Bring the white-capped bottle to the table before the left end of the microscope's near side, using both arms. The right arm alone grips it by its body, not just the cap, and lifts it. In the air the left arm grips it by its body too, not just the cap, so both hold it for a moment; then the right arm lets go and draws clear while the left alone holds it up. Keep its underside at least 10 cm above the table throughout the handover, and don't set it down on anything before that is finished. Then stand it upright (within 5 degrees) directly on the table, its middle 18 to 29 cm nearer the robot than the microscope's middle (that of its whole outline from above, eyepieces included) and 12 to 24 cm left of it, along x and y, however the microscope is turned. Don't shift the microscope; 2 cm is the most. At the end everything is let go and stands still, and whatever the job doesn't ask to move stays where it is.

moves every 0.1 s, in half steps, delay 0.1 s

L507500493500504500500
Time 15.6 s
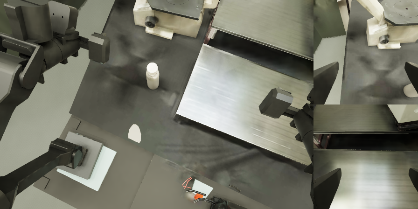C579 R587619282526564572594500466087 L455618326527563573594499466086

L525498472502512498500
L548496443504522498500
L568498411506534497500
L577502385509544495500
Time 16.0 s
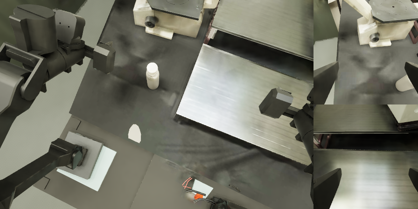C579 R587619282526564572594500466087 L462618318535562570590498456086

L575508365509552495500
L568512350509558493500
L553518343511560491500
L535528341509562491500
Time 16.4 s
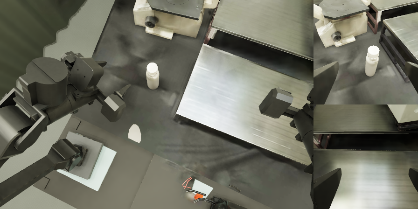C579 R587619282526564572594500466087 L478620287565555553564498423086

L520534347507562491500
L507536360507558489500
L497538377505554488500
L491536396505548490500
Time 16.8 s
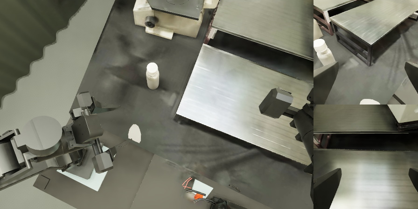C579 R587619282526564572594500466087 L480626261583548528532498405086

L487530418503540492500
L488522438503532494500
L491514467502518496500
L497506486500508498500
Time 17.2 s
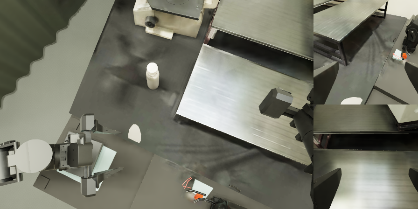C579 R587619282526564572594500466087 L477631245591542505505500400086

hold
hold
hold
hold
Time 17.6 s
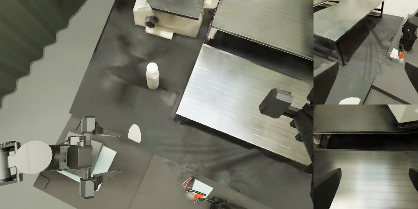C579 R587619282526564572594500466087 L477631245591542505506500400086

R493500505498498500500
R478502522494490501500
R453500545490478501500
R423502566486468501500
R397506578480460500500
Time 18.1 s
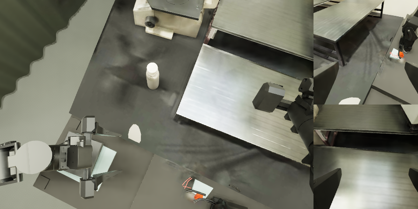C579 R581619288518568571597499475087 L477631245591541505506500400086

R373514581476454499500
R351522579474448499500
R332532569474446497500
R322542551474446495500
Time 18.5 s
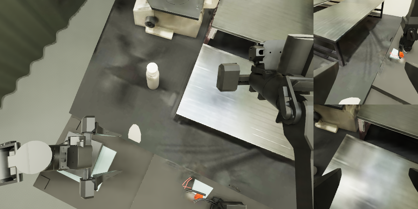C579 R554623303496579561600498508087 L477631245591541505506500400086

R319548533474446495500
R325552516477450493500
R341550499481456494500
R367546488485462494500
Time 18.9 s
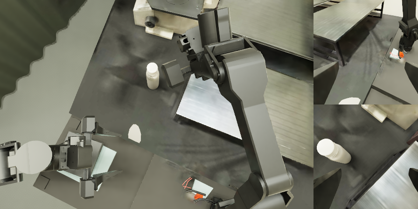C579 R519634309481589541590500543087 L477631245591541505506500400086

R401536485488472495500
R443522488492484495500
R478508496498494500500
hold
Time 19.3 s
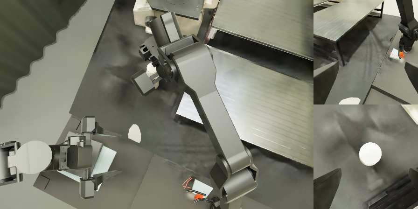C579 R502640306477593530581501558087 L477631245591541505506500400086

hold
hold
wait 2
R497510506
R488540517
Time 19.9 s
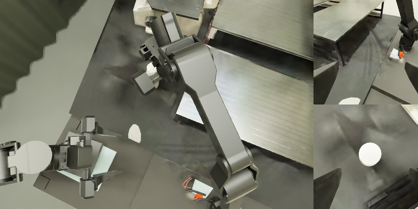C579 R502641306477592531581501558087 L477631245591541505506500400086

R481580526
R477604528
R480598520
R489568513
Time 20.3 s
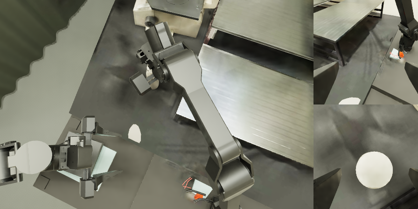C579 R498656310476592530581501559087 L477631245591541505506500400086

R496530504
R500506502
hold
hold
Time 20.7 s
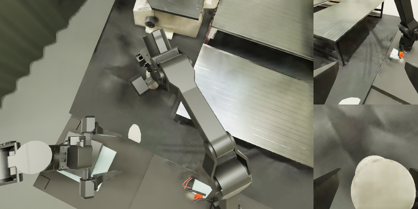C579 R497662311477592530581501559087 L477631245591541505506500400086

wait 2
R500500500500500498460
R500500500500500500460
R498500500500500500460
R500504500500500500460
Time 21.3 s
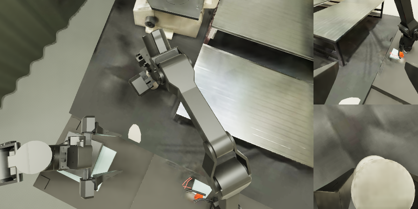C579 R497662311477592531581501559047 L477631245591541505506500400086

R500500500500500500460
R502500500500500500460
R500500500500500500460
hold
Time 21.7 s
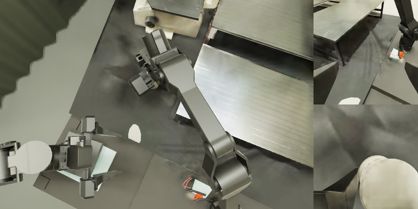C579 R497662311477592531581501559042 L477631245591541505506500400086

R500488500
R500476500
R500470500
R500474502
R500486502
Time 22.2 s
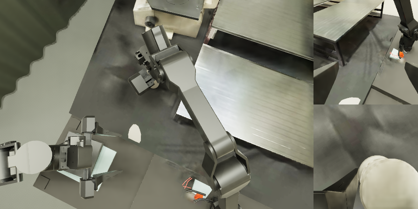C579 R497658311477593530581501558042 L477631245591541505506500400086

R498494500
hold
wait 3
R499490490500496500490
R496474465500486500490
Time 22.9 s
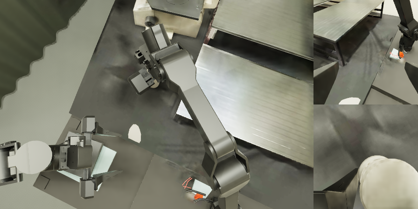C579 R497657311477593530581501558042 L477631245591541505506500400086

R491450429500472500490
R489432392500458500490
R490422364500450500490
R500422347500444502490
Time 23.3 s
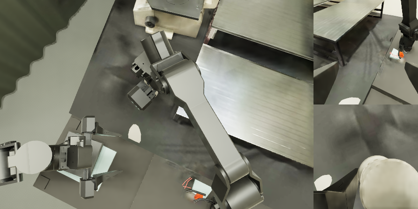C579 R496646296471592525567501574042 L477631245591541505506500400086

R507428338500442504490
R515438337502442504490
R522452346502446504490
R524464366503454506490
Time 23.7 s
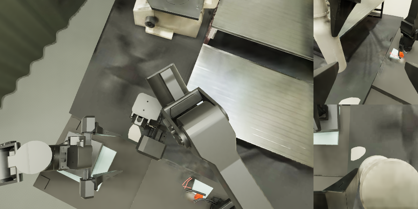C579 R497631264461591511534503594042 L477631245591541505506500400086

R521476398503464506490
R513488439502478504490
R505496476500492500490
R500502496
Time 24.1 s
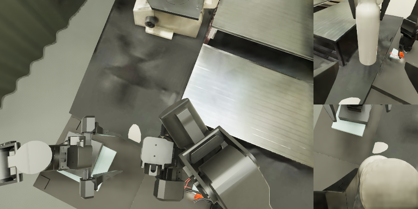C579 R501626247455589504513502599042 L477631245591541505506500400086

R500500498
hold
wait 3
L506500501
L524504505
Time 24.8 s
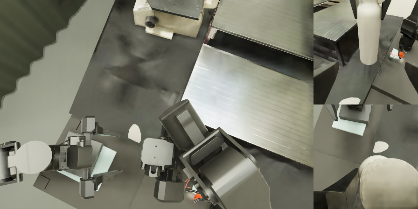C579 R501626247456590504513502599042 L477631245591541505505500400086

L546510507
L563518509
L574528508
L574534506502500500500
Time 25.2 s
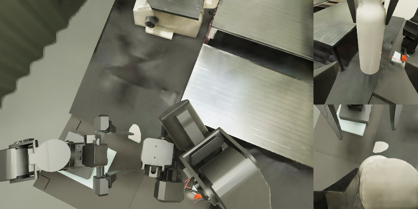C579 R501626247456590504513502599042 L487633246591541504505500400086

L568538505
L558540502
L544536501
L526522499
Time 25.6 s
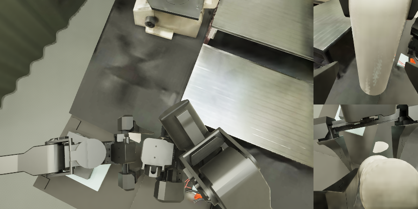C579 R501626247456590504513502599042 L500641247590543505505501400086

L510510499
hold
hold
hold
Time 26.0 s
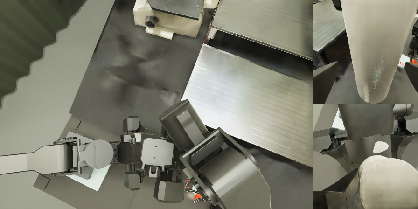C579 R501626247456590504513502599042 L502643247590543505505501400086

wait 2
L500502500500500500460
L500500500500500498460
L500500500500500498460
L500498500500500500460
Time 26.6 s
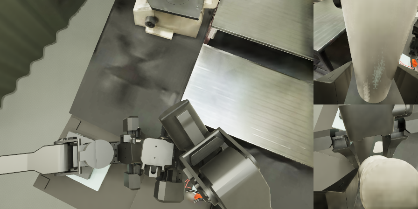C579 R501626247456590504513502599042 L502643247590543505505501400046

L500498500500500500460
L500498500500500500460
L500498500500500500460
L500498500500500498460
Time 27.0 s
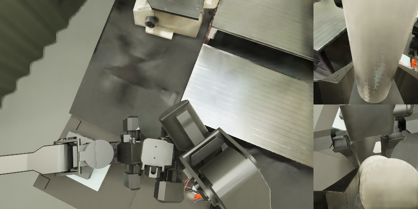C579 R501626246456590504512502599042 L502643247590543505505500400041

hold
hold
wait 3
R500500502500498500540
R500502500500500500540
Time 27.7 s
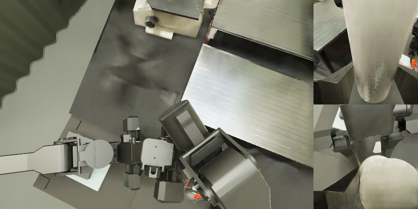C579 R501626247456590504512502599042 L502643247590542505505500400041

R500502500500500500540
R500502498498500500522
hold
hold
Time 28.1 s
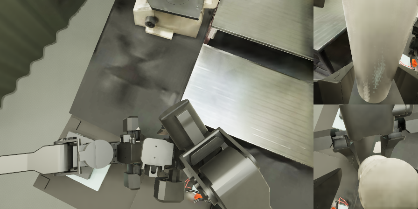C579 R501626247456590503513502599086 L502644247590543505505500400041

hold
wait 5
R514494501502508500500
R548482499502530502500
R589470495503558506500
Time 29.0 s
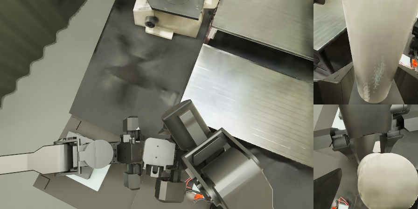C579 R503626247456589506517502599086 L502644247590542505505500400041

R612466484505576511500
R615470474507580511500
R596480470505570511500
R563490478503548508500
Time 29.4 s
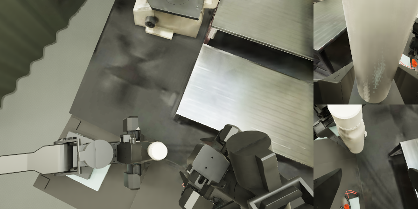C579 R523619243460586531562501579086 L502644247590542505505500400041

R525498489502520504500
R506500497
hold
hold
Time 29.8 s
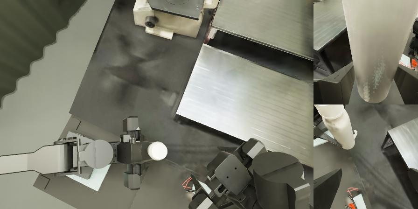C579 R529618241463585538573501569086 L502644247590542505505500400041

hold
L501502506500498500490
L506504523500492502490
L511506547500482500490
L513510570500474500490
L512516592500468498490
L506524613500462500490
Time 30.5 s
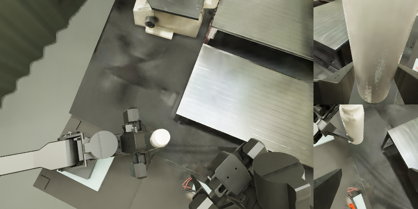C579 R529618241463585538573501569086 L504645257589542517518501402041

L494526632500458498490
L478528647500452498490
L461532657500448498490
L443536659500446500490
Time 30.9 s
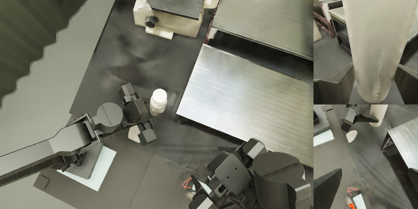C579 R529618241463585538573501569086 L502650284580541543547500412041

L421540657500446500490
L402542650500446498490
L385544639500446498490
L372544623500448498490
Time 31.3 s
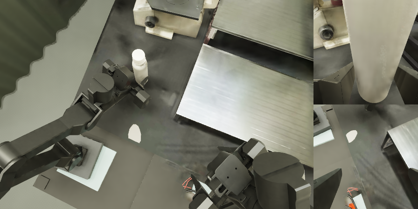C579 R529618241463585538573501569086 L485658315559540570577500436041

L368542605500450498490
L366542584500454500490
L374536565502458500490
L386532546500464500490
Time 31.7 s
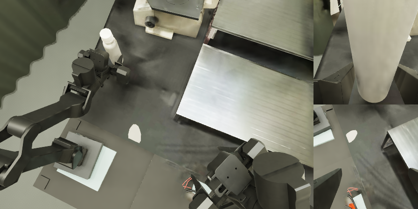C579 R529618241463585538573501569086 L460666334532539586594499465041

L406528532500470498490
L429520521500480500490
L459512510500488500490
L483504504
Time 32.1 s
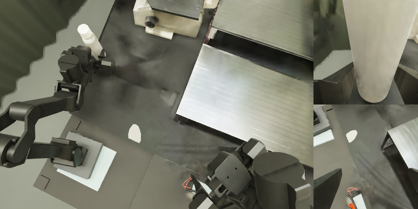C579 R529618241463585538573501569086 L442670341516539591599499483041

L496502500
hold
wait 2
L502508504
L501514506
